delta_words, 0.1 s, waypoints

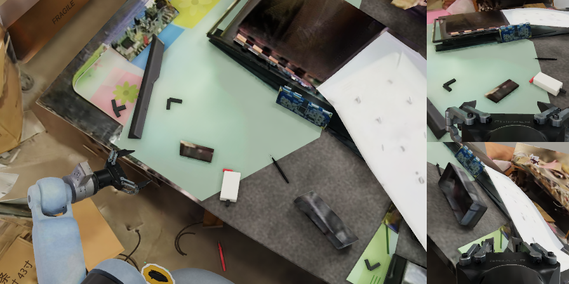R 440 1238 -12, 28 34 90, 79 -61 -2, 31. L -206 1204 371, 68 58 45, 54 2 -84, 103. Camera 1669, 0 94 35, 100 0 0

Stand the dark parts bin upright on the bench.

R left 62 down 23 away 68 tipaway 4 ccw 7 tipright 21 close 1
